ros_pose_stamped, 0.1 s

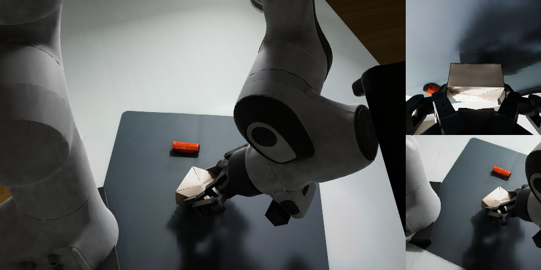R 223 21 42, -51 44 -74, -68 -73 3, 65. Camera 91 -432 700, 19 64 -74, 96 -28 0
pose: {position: {x: 0.2226, y: 0.0215, z: 0.0419}, orientation: {x: -0.865, y: 0.348, z: 0.342, w: 0.118}}
gripper: {position: 0.0645}

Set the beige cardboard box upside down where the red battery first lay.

pose: {position: {x: 0.2239, y: 0.0211, z: 0.0358}, orientation: {x: -0.863, y: 0.339, z: 0.350, w: 0.133}}
gripper: {position: 0.0646}
